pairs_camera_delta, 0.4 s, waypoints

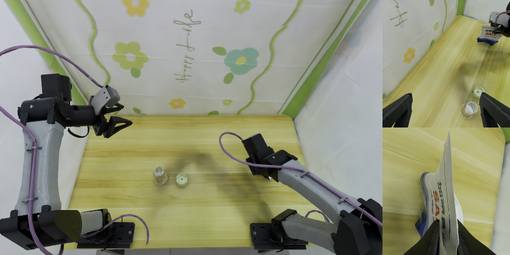R 276 122 869, 27 1 96, 87 -44 -24, 13. L -207 -38 677, 73 -5 68, 50 71 -49, 66. Camera 908, 2 -56 -83

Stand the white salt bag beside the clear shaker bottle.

R: position x=+1 y=-5 z=-1 rotation rx=+1.5 ry=+0.8 rz=+0.3 grip=-13 | L: position x=+0 y=+1 z=+0 rotation rx=-0.2 ry=+0.4 rz=-0.1 grip=-1
